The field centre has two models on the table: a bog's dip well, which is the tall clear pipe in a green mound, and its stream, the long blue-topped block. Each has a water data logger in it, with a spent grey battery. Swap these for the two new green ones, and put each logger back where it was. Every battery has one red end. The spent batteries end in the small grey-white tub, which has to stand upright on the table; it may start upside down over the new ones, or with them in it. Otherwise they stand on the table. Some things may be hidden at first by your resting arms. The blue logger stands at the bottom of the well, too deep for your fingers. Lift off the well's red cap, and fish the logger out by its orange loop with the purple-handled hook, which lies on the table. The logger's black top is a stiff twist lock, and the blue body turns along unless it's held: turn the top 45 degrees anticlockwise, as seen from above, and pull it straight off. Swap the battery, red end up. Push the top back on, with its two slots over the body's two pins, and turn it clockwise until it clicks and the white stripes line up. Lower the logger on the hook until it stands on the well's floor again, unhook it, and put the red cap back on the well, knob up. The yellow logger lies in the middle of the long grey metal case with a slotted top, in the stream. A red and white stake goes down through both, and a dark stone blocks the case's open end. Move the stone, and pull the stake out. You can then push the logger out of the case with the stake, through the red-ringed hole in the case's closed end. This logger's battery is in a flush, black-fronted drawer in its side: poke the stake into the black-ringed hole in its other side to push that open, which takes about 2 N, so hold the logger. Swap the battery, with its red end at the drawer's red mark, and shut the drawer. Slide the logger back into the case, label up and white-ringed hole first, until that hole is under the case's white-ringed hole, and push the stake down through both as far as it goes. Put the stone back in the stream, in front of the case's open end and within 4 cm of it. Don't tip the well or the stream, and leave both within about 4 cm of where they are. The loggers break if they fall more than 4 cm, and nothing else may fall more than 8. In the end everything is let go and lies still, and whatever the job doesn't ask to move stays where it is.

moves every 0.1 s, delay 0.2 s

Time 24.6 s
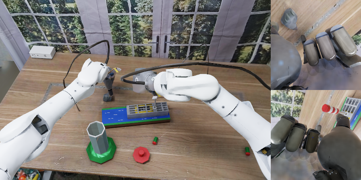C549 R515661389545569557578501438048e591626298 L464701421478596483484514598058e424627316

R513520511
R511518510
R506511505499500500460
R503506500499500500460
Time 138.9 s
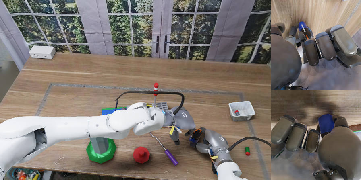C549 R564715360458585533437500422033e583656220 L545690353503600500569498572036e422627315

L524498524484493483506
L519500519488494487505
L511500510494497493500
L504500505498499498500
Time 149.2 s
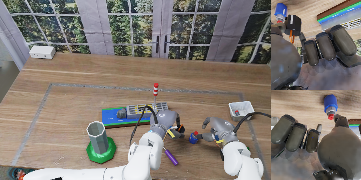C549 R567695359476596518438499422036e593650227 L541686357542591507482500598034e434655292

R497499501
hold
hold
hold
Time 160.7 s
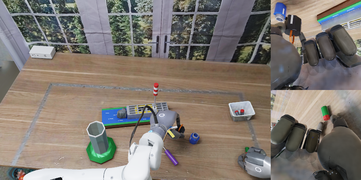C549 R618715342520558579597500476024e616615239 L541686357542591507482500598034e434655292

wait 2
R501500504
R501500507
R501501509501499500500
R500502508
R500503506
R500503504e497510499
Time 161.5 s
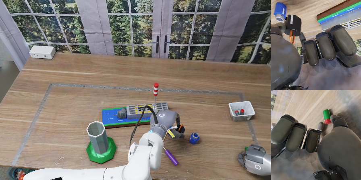C549 R618714344520557580597500476024e616617240 L541686357542591507482500598034e434655292

R500504501e497510497
R500503502
R501502501500501500475
R500502500500501500475
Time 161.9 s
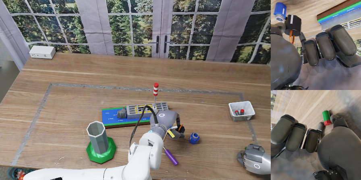C549 R618715345519557580597500477024e615620241 L541686357542591507482500598034e434655292

R500502499500500500489
R500502499499500500489
R499502499499500500489
R499502498
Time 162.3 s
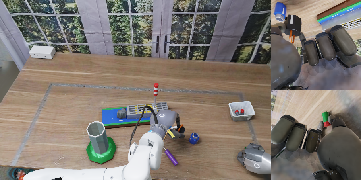C549 R618715346520557580597500476014e615621241 L541686357542591507482500598034e434655292

R500502498
R500501498
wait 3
R500493499
R500484499
R497473503499503504490
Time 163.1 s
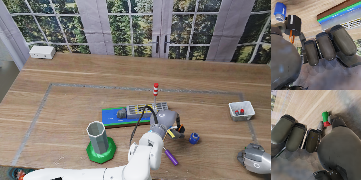C549 R618715346520557580597500476014e615620240 L541686357542591507482500598034e434655292

R494467505499505508490
R486475507496510516490
R480486508492515523490
R476490509491517526490e495519498
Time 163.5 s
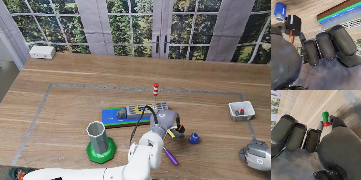C549 R616707345519562576595508470014e616615239 L541686357542591507482500598034e434655292

R476490511492517526490e494522497
R476487513493518527490
R478487513493517527490
R478490510492517527490
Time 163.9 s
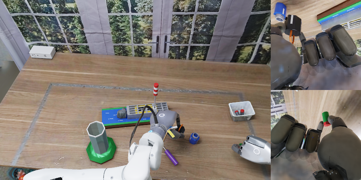C549 R606705347510577563576535445014e615620237 L541686357542591507482500598034e434655292

R478491511491517526490
R477491510491517526490
R478489511492518527490
R478490510492518527490
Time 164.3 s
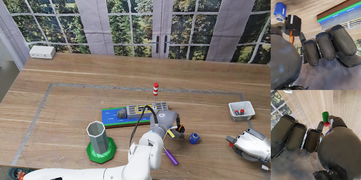C549 R597702350492585551543549424014e612628236 L541686357542591507482500598034e434655292

R478490509492517526490
R477490508492517526490
R477492507491517527490
R477493506491517527490
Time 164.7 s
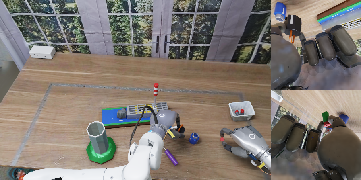C549 R587699353471584545502548412014e606636230 L541686357542591507482500598034e434655292

R477493506491518527490
R475493505490517527490
R474494504490517527490
R475494505491516525490
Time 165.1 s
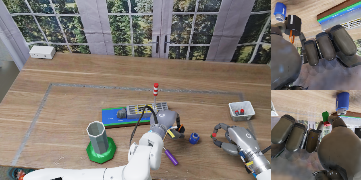C549 R578696356451574545464530412014e597645222 L541686357542591507482500598034e434655292

R474495504492514523490
R476500505496508513490
R477505505499503505490
R488503505
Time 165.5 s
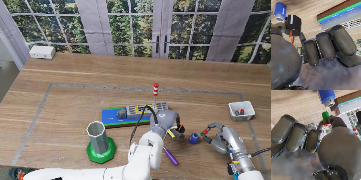C549 R569695358438561549440504420014e587651215 L541686357542591507482500598034e434655292

R495499504
R501497503
R501498503
R502498503
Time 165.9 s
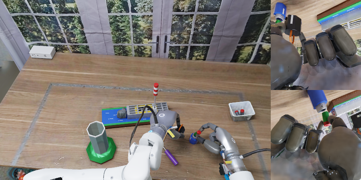C549 R564696359437560549439502421014e584653215 L541686357542591507482500598034e434655292

R502498502
R501498501
R501499501
hold
R501503501
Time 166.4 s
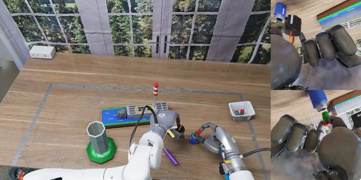C549 R564696359437560550439502421014e584653215 L541686357542591507482500598034e434655292

R502507501
R501508501
R499507500498499499490
R498504500496499496490
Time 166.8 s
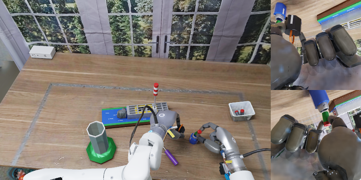C549 R565697359437560550439502421014e584653216 L541686357542591507482500598034e434655292

R499501500495500493490
R497499500494500490490
R496500500492499489490
R495499500492499489490
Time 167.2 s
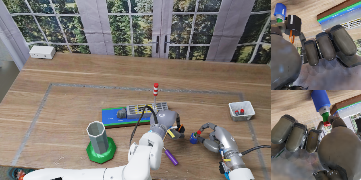C549 R565699360442567546439501421014e585653216 L541686357542591507482500598034e434655292

R494499501492499489490
R493503501494499491490
R494505502496499493490
R495505500497499497490
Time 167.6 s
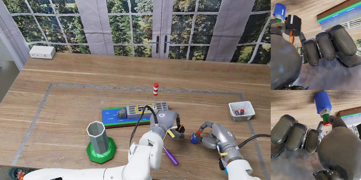C549 R565700360453580538439501421014e588651217 L541686357542591507482500598034e434655292

R496501500
R498500500
hold
R498501499
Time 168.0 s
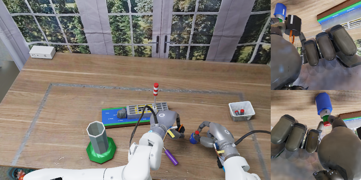C549 R564701361456583535439501420014e589651219 L541686357542591507482500598034e434655292

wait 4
R500500500500500500521
R500500500500500500521
R500500500500500500515
hold
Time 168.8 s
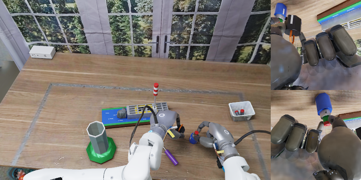C549 R564701360456583534440501420021e589651219 L541686357542591507482500598034e434655292

hold
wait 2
R508494495
R515487490
R520489489500500499510
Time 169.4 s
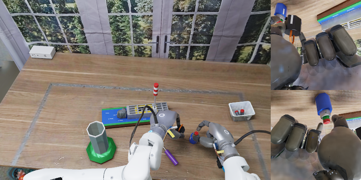C549 R564701360456583534440501420029e589651218 L541686357542591507482500598034e434655292

R519495490499500498510
R513508493498499498527
R507516497497498498523
R504513499498499499510
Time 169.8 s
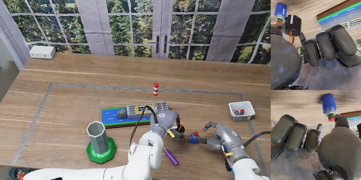C549 R569698356457584533441501420044e591647215 L541686357542591507482500598034e434655292

R501504500
hold
hold
hold
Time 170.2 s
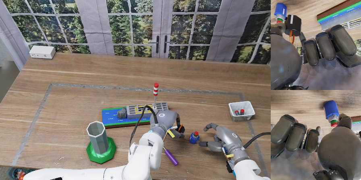C549 R570702356457585531442500419059e592647216 L541686357542591507482500598034e434655292

R496509504500499500500 L510502501502501500490
R491518508 L519504502504502500490
R487523509 L528506502506503500490
R485523510500499501500 L530508501507503500490
R486522508 L531509501507503500490e527509482
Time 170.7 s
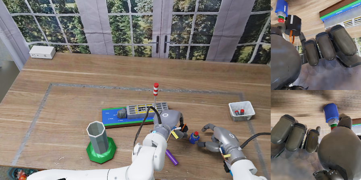C549 R569706357457585530442500418059e591649218 L546687359542590511484496599034e437656290

R488520508 L531509501506502501490e528508482
R493511505500500500460 L526510500504501500490
R497504502500500500460 L522507500504502500490
R500500501500500500467 L512504501
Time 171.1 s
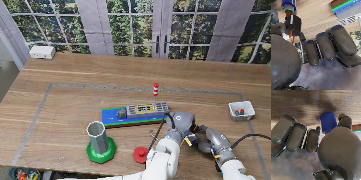C549 R564714360456585530443500418047e589652222 L558689359542589519487485598034e446658286

R500499501500500500470 L504502500
R500499501500500500470
R500499501500500500470
hold
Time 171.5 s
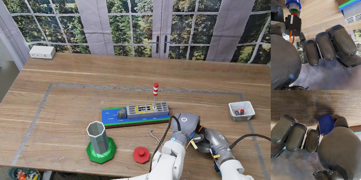C549 R564715360456585530443499418033e589652223 L562690359542588520489483598034e449658284

hold
L500507500
L500514500499501498490
L498517500
L496515501
L497512502
L498507503
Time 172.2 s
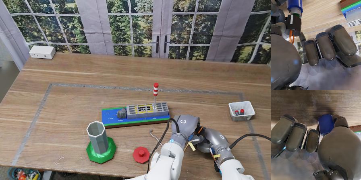C549 R564715361456585529443499418033e589652223 L563694359545587520490483598034e449659282

L499504504
L499502504498500500490
L500501504494500499490
L499501504491500499490
